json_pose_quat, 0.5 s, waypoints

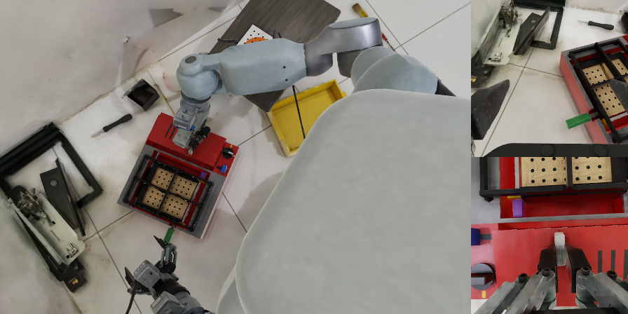R 355 -104 113, -7 38 -92, 99 17 -1, 10. L 294 200 228, 79 -15 -59, -17 -99 3, 101. Camera 113 39 1200, 11 -17 -98, -85 -53 0
{"right": {"position": [0.355, -0.104, 0.113], "rotation": [0.152, -0.632, -0.749, -0.125], "gripper": 0.010}, "left": {"position": [0.294, 0.200, 0.228], "rotation": [0.049, 0.888, -0.068, 0.451], "gripper": 0.101}}

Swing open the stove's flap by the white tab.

{"right": {"position": [0.367, -0.180, 0.129], "rotation": [0.127, -0.640, -0.750, -0.107], "gripper": 0.000}}
